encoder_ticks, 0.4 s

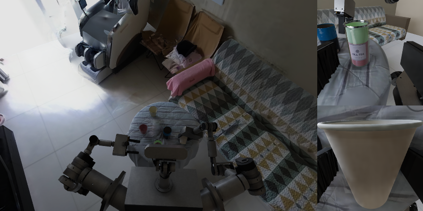R joints 146 -91 -70 -84 14 102 19, 417 -175 39, 14 33 -93, -11 -93 -34, 72. L joints 63 83 -97 -94 -91 74 81, 287 173 129, -2 -98 -19, -100 2 0, 72. Camera -170 28 1333, 56 1 -83, 3 -100 2
3714,1010,1251,1088,2207,3211,2270,72,2765,2990,940,984,1011,2886,2974,72

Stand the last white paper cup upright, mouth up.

3714,1010,1251,1088,2207,3211,2270,62,2764,2993,937,987,1006,2885,2979,72
